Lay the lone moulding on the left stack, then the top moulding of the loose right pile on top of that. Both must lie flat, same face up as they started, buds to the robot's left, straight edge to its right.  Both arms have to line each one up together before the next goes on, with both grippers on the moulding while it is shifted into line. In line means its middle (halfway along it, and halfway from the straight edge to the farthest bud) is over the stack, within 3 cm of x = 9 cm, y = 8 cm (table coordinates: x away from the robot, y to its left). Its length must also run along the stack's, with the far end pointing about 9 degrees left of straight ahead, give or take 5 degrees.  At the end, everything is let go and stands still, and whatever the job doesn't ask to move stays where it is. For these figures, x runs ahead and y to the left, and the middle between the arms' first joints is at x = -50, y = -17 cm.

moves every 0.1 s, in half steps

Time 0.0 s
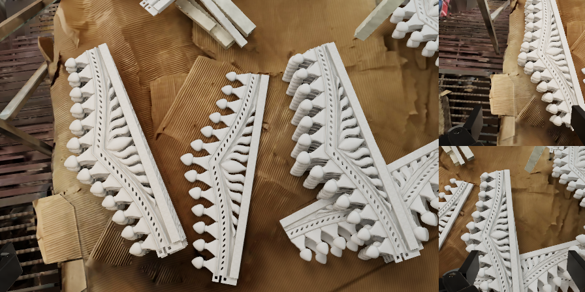C575 R597628292490587549598500521088 L419629249488588547597501523088

R484510501498494498500 L514510513498512502460
R465520502495486495500 L525518527495522505460
R434544506492472490500 L549540552490546508460
R417562507488464488500 L561554564488558510460
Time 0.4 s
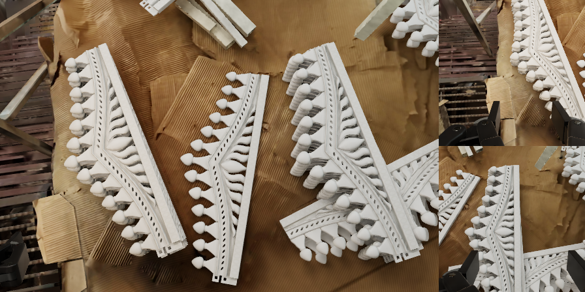C575 R590633292488589545595497531088 L424634255493589545600504506050

R397586507485454485500 L579578580485576514464
R391598508483450483500 L583590587483582515474
R389612508483448483500 L587602590483588517489
R393616508483448483500 L585606589481588517500
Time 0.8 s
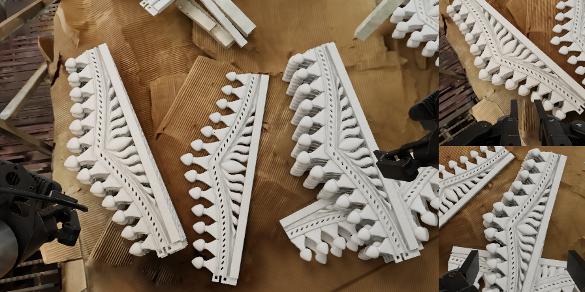C575 R571651294486594531580492559088 L439650270506593536589511455018

R397620507483450483500 L582610585483584515500
R401622508483452483500 L578616582483582515500
R406628505485454485500 L573618577485578514500
R409630505485454485500 L571620576485576515500
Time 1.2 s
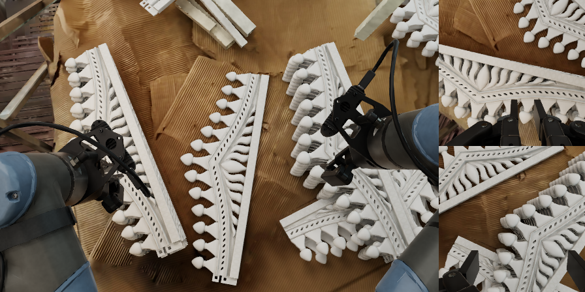C575 R553673295489598518558492581088 L453671284512597521554511417018

R414634504485456485500 L570624572485572514500
R418634505486458485500 L566628571487570514500
R424638504486462487500 L561632564488564512500
R428640505488464488500 L557636564488560512500
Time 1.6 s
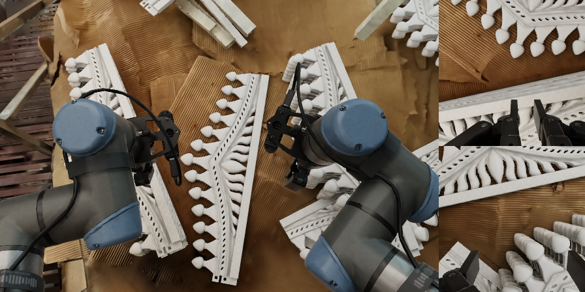C575 R539697296494600507535496594088 L465694297509599508514506401018

R438640505488468488500 L551634554488554510500
R446634504490470490500 L546634549490550508500
R463616503493480493500 L532614535493536507500
R471596503494486497500 L524598525495524505500
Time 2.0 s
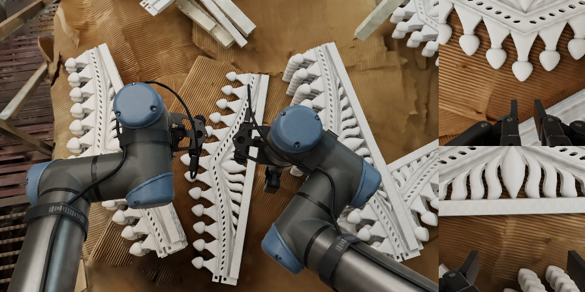C575 R530720296500600501519499598088 L472717304505600499486500401018

R484566501498494498500 L512564514498510502500
R490546500 L506546509
R496522499 L502522502
R498510500 L502512500
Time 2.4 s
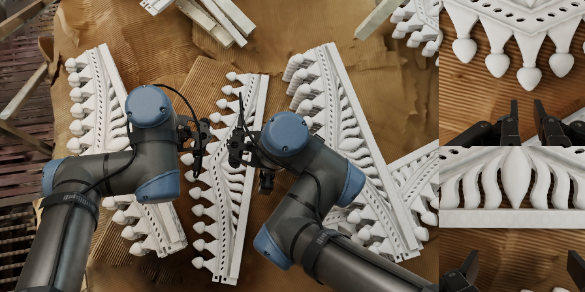C575 R528728297500600500517500599088 L473724306505600499483500402018

hold
hold
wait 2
R494516497 L501516496
R487532495 L503534493
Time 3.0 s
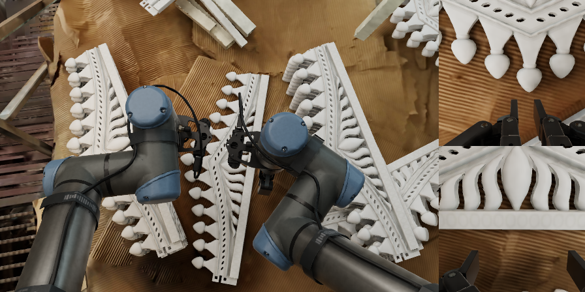C575 R528729296500600500517500599088 L474726306505600499483500402018

R485540493 L504544489
R487536495 L504540491
R494526497 L501528494
R498520500 L501522496
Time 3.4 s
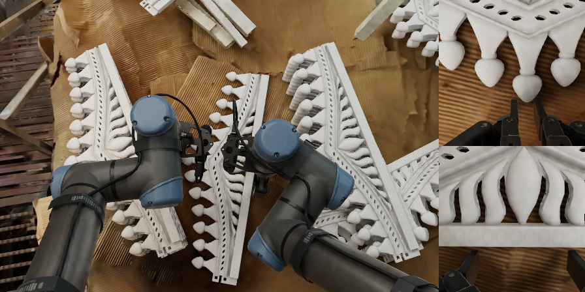C575 R526735296500600500517500599088 L474732305505600499483500402018

R500512500 L500514498
R498508500 L503512496
R496504501 L505506497
R496502501 L505504497
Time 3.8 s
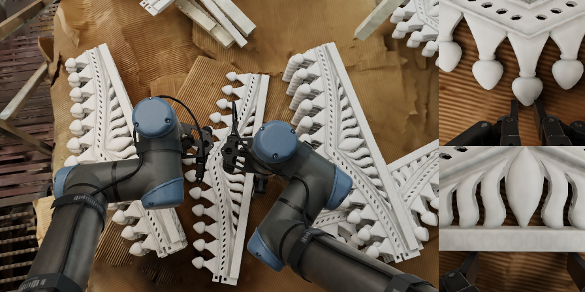C575 R525736296501600500517500599088 L474733304505600499483500402018

R496500501 L505502497
R494498501 L505502497
R494498501 L507502497
R491498502 L509502498
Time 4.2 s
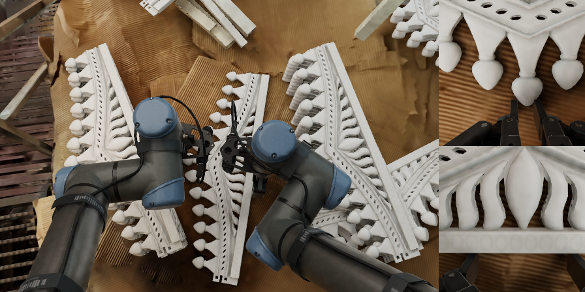C575 R525737296501600500517500598088 L475733304505600499483500401018

R492496500 L509500498
R491494502 L509498496
R491482502500496502500 L507486495500498498500
R491470504 L507474493500496498500
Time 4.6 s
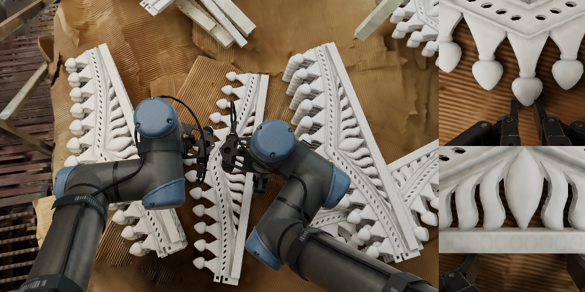C575 R525736296502600499517500599088 L475732304504600499484500401019

R492442511501490504500 L506446491500490498500
R491424515501488504500 L506428489500488498500
R490404519501484504500 L507410487500484498500
R490400519502484502500 L507406487500484498500
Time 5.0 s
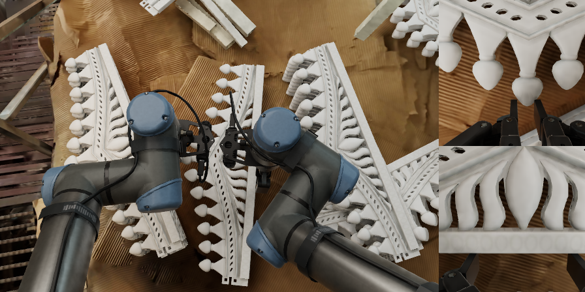C575 R526724298502600499509501600088 L474720302504600499492500400019

R491406517501484504500 L507412487500486498500
R489418514501486504500 L506424489500488498500
R490442510501490504500 L508448491500492498500
R489458506502494502500 L507464495500494498500
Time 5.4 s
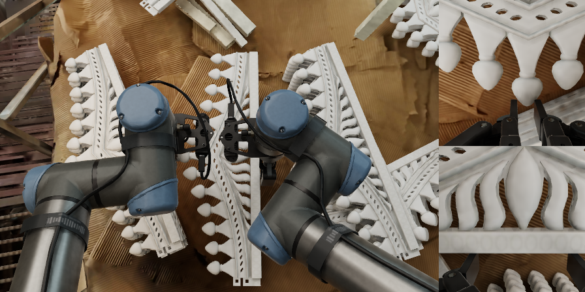C575 R526711300502600500501500600088 L474708300504600499499499400019

R491478504 L509482498
R489486502 L508492500
R489492502 L508498500
R489492502 L508498500
R490492500 L508498500
R490492500 L508498500
R490492500 L508498500
R490494500 L508498500
R477490506499496504500 L494494501500498498500
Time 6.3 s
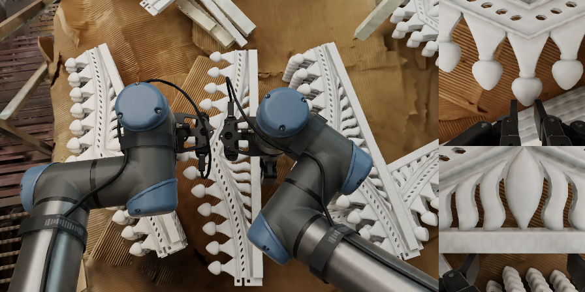C575 R525710300502600500501500600088 L474707300504600499500499400019

R463488511499494504500 L478492500500496498500
R433484522499488504500 L447488500500490498500
R414484527502484502500 L429486501500486498500
R385488537500478502500 L402490502500478498500
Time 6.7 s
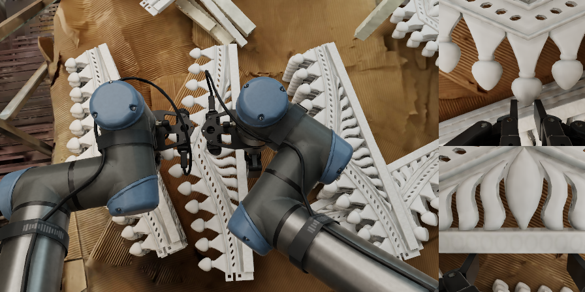C575 R515708304501600500493500600088 L463705300505600500507499400019

R370492543500476502500 L388494501500476498500
R357496546500474502500 L377496503502474498500
R357498544500474502500 L379496504500476498500
R357498544500474502500 L381498504500476500500
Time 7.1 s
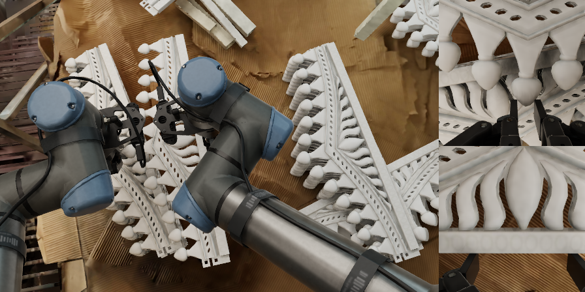C575 R491708313501600500478500598088 L441704301504600501523500403019

R355500544500474502500 L381500506500476500500
R371508537500478502500 L396512503500478500500
R387518530500480502500 L412520504500480498500
R419522519500486502500 L440524503500486498500
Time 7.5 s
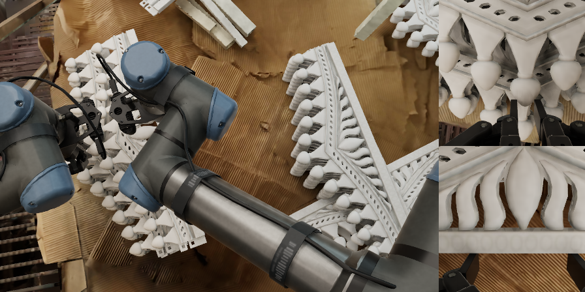C575 R470710320501600500465500594088 L422707301504600501535500407019

R436518514500488502500 L457520504502490498500
R462516505500494502500 L477518506
R471516501 L485518503
R485514495 L496516501
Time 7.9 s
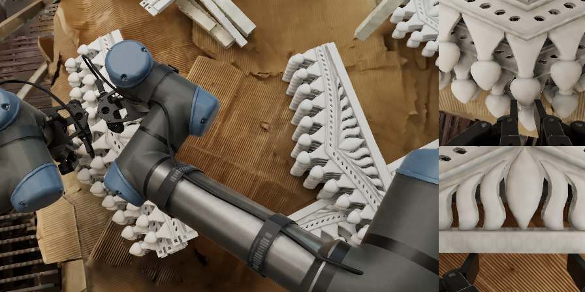C575 R464713322500600500462500593088 L417710302504600502538500408019

R491510496 L500512502
R493504497 L502508502
R495506495 L504508501
R495504495 L504504501
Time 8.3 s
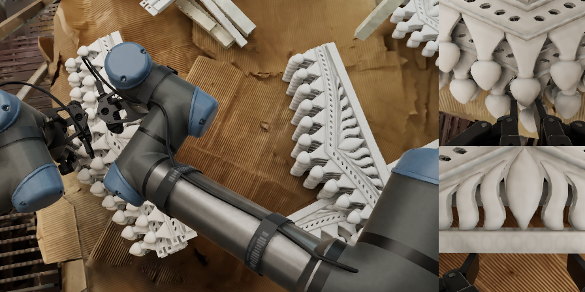C575 R464714322500600500462500593088 L416711302504600502538500408019

R495500495 L504502501
R494498497 L504502501
R495498495 L504502501
R495498495 L504502501
R495498495 L504502501
R494498497 L504502501
R494498497 L504502501
R493498495 L502500500
R491498494502498500500 L498498498
R481498490 L489498494
R472498487 L481498490
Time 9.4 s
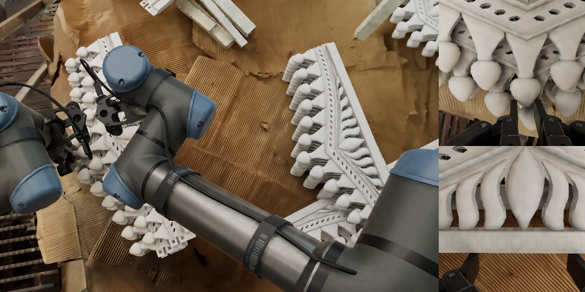C575 R462714321501600501462499592088 L415711301504600502538500408019

R464498483 L474498487
R461500480 L470498484
R463500481 L470498484
R466500484 L476498487502500500500
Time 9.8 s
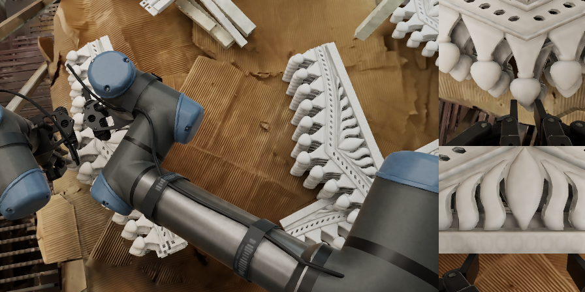C575 R457714319501600501462499592088 L409711299504600502538500408019

R478500488 L485498493
R485502491498498502500 L493500497500500500500
R491500494
R493500495
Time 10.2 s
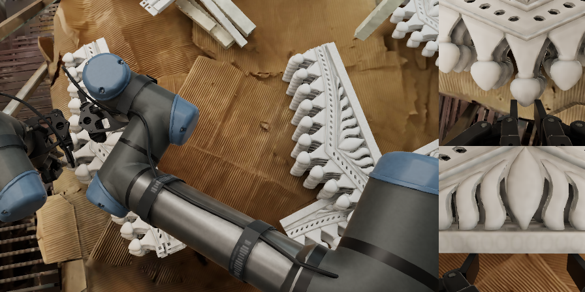C575 R455715318500600501461499592088 L407711298504600502539500408019

R494498497
R495500495
R495500495
R495500495
R495500495
R495500495
R498500498 L500500500
R502498498 L496500497
R506490501 L493492497
R509480504 L491482496
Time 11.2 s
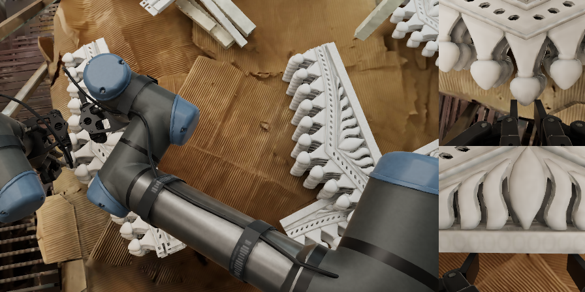C575 R455715318500600500461500592088 L407711297504600502538500408019

R509460506 L491464496
R507448505 L490450498
R522448504 L513452498
R538458501500502500500 L533462500
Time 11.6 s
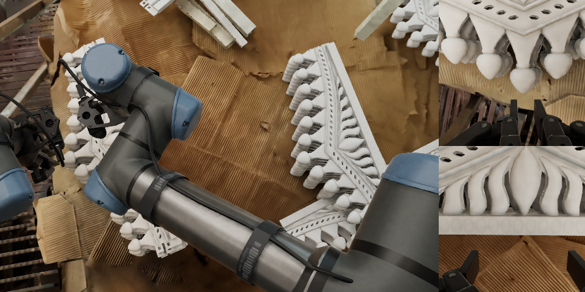C575 R458708318500600500461500592088 L407704297504600502538500408019

R577466500 L573468501500502500500
R602466499500504500500 L600470500
R638468500500504500500 L635472499500504500500
R651468498500506500500 L649474499500504500500
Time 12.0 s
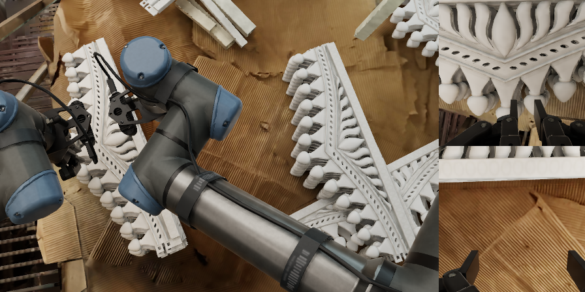C575 R477702318501600500463501593088 L426699297504600502537500407019

R665476498 L661480500
R663478498502506502500 L660482502500504500500
R665482498 L663488500500504500500
R665484496502506502500 L663490500500506500500
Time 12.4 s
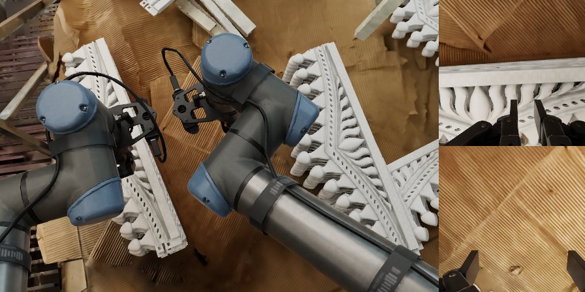C575 R506699317500600500466500594088 L455696298504600501534500406019

R664488496 L661494500
R664492496500504500500 L660494502500504500500
R663496498 L660498502500504500500
R665498498500504500500 L660500502
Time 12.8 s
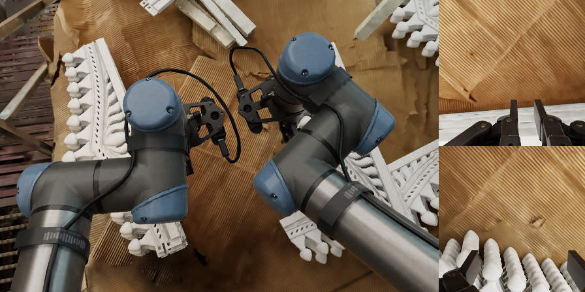C575 R536699316501600500468500595088 L484695298505600501532500405019

R665500496 L660504502500504500500
R665502496500506500500 L660508504
R664508496 L660514504500504500500
R665512496 L660516504
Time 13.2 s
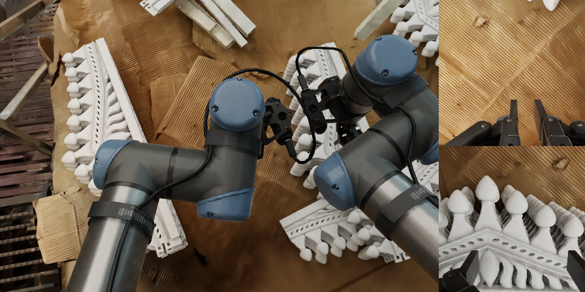C575 R565700315501600499470501595088 L513697298505600501530500405019

R660520495502502500500 L654522502500504500500
R651524498 L646528503
R620532498 L618534502
R598534498 L595538502
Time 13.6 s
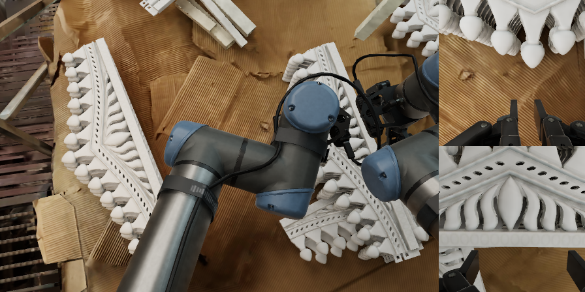C575 R590705315500600500471500596088 L538702299505600501529499404019

R560532497 L557534500
R541530498 L536528503
R514516499 L512514502
R508508500 L506506501
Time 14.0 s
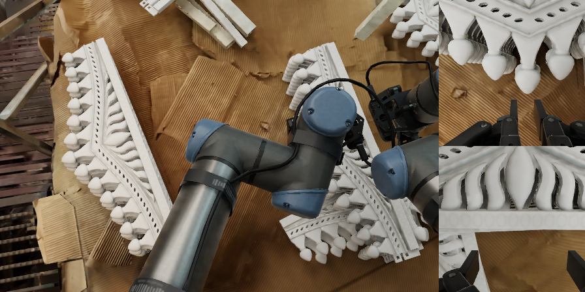C575 R597709314500600500471500596088 L544706299505600501529499404019

hold
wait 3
R496510497 L500512498
R491522494 L503522496
R487532493 L503534493
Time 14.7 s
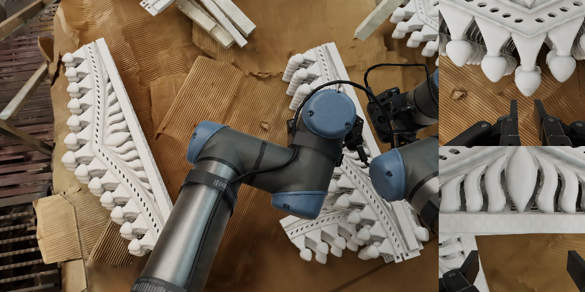C575 R596712314500600500471500596088 L544708299505600501529500404019

R489534494 L503534493
R493528497 L501530494
R496522497 L500524498
R496512499 L500516498
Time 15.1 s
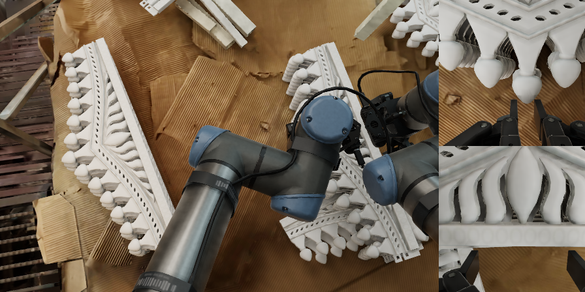C575 R595716313500600500471500596088 L545713298505600501529500404019

R496510499 L502512498
R496504499 L502506498
R496502499 L504506501
R494500499 L504502501
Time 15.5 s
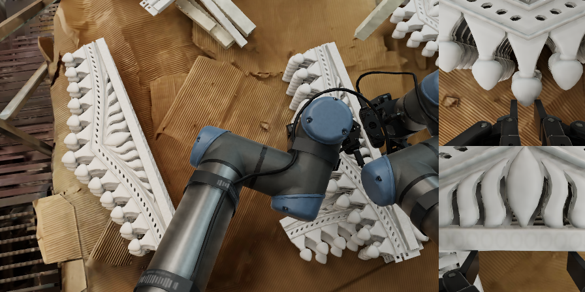C575 R595717313501600500471500596088 L545714298505600501529500404019

R494500499 L504502501
R492500499 L504500501
R492500499 L506500501
R492498499 L506498501
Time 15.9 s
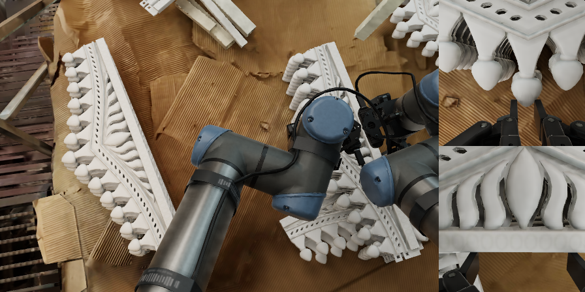C575 R595717313501600500471500596088 L545714298504600501529499404019

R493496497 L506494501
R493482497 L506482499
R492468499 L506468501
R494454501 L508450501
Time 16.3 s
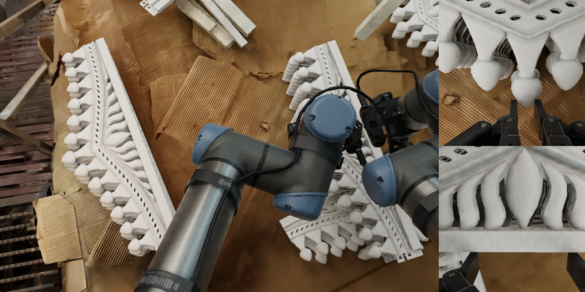C575 R594714313501600500471500596088 L546712298504600500529499404019

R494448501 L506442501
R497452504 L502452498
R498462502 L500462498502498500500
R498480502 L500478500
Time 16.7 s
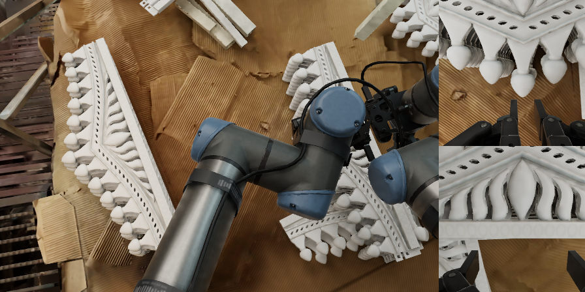C575 R594707313501600500471500596088 L546704298504600501529500404019

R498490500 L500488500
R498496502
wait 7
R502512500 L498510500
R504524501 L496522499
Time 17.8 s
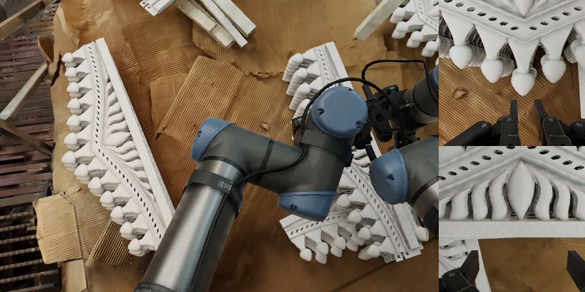C575 R594707313500600500471500596088 L546704298504600502530500404019

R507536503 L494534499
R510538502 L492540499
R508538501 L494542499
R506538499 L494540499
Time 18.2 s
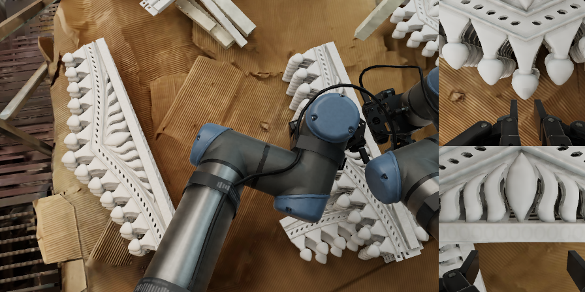C575 R595713314500600501471500596088 L545709298504600502530501404019

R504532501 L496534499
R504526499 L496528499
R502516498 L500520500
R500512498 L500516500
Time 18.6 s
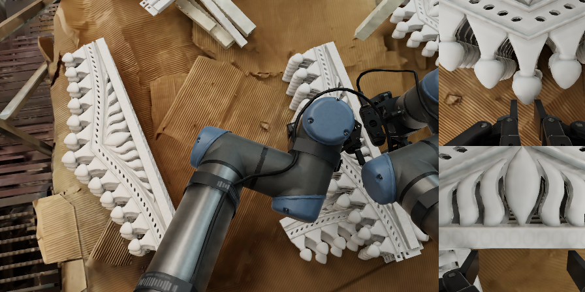C575 R595716314500600500471500596088 L545713298504600502530501404019

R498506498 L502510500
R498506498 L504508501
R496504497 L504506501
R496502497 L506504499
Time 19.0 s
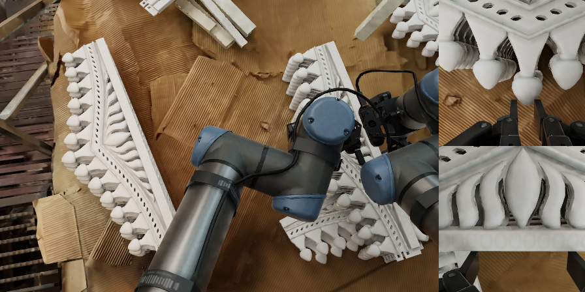C575 R595717314501600501471500596088 L545714298504600502530500405019

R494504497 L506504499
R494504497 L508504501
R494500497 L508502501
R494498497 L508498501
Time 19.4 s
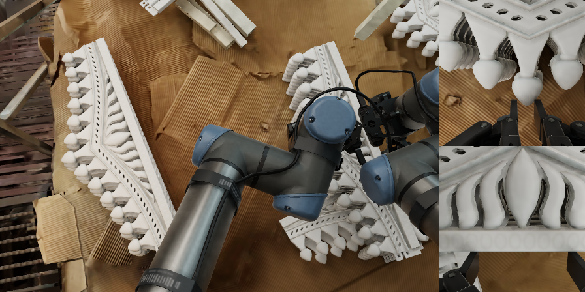C575 R595717314501600501471500596088 L545714298504600501530500405019

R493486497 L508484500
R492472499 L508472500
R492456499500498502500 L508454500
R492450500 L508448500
